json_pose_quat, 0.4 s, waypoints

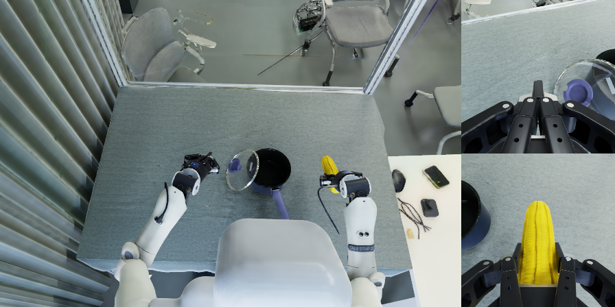R 492 -304 166, 58 4 -82, 14 -99 6, 46. L 544 127 193, 78 -27 -57, -33 -94 0, 0. Camera -16 34 1227, 48 2 -88, 3 -100 0
{"right": {"position": [0.492, -0.304, 0.166], "rotation": [0.006, 0.950, 0.077, 0.303], "gripper": 0.046}, "left": {"position": [0.544, 0.127, 0.193], "rotation": [0.080, 0.873, -0.147, 0.458], "gripper": 0.000}}

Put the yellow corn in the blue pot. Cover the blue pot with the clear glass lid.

{"right": {"rotation": [0.005, 0.949, 0.083, 0.303], "gripper": 0.002}, "left": {"position": [0.541, 0.122, 0.184], "rotation": [0.136, 0.871, -0.102, 0.461], "gripper": 0.052}}
